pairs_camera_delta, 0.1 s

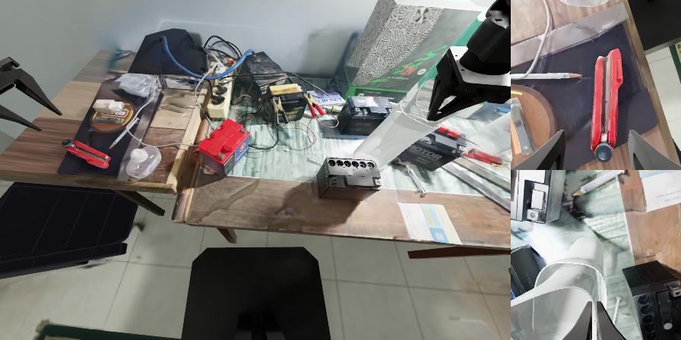R 335 -103 323, 10 53 84, -33 81 -47, 3. L -436 -107 360, 42 59 69, -35 81 -47, 45. Base. Camera 414, 2 -49 -87

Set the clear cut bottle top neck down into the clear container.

R: position x=+0 y=+3 z=+4 rotation rx=-0.1 ry=-0.1 rz=-0.1 grip=-3 | L: rotation rx=+0.0 ry=+0.0 rz=-0.1 grip=+1 | base forward=+0 left=+0 turn_left=+0.0
